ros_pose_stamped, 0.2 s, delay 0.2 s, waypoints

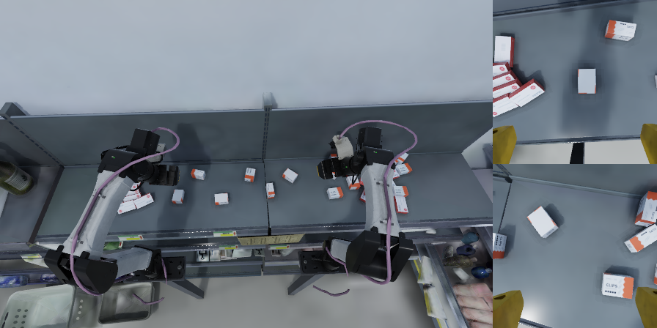R 272 -328 198, 46 21 -86, 25 -96 -11, 79. L 246 264 230, 38 3 -92, -7 -100 -6, 88. Camera -178 -18 953, 54 -1 -84, -4 -100 -1
right_pose: {position: {x: 0.2722, y: -0.3279, z: 0.1976}, orientation: {x: -0.959, y: -0.108, z: -0.249, w: 0.083}}
right_gripper: {position: 0.0789}
left_pose: {position: {x: 0.2462, y: 0.2635, z: 0.2304}, orientation: {x: -0.980, y: 0.042, z: -0.195, w: 0.022}}
left_gripper: {position: 0.0878}

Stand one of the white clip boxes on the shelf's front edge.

right_pose: {position: {x: 0.3004, y: -0.2780, z: 0.1076}, orientation: {x: -0.851, y: -0.313, z: -0.384, w: 0.173}}
right_gripper: {position: 0.0699}
left_pose: {position: {x: 0.2238, y: 0.1926, z: 0.1702}, orientation: {x: -0.956, y: -0.027, z: -0.280, w: 0.085}}
left_gripper: {position: 0.0848}
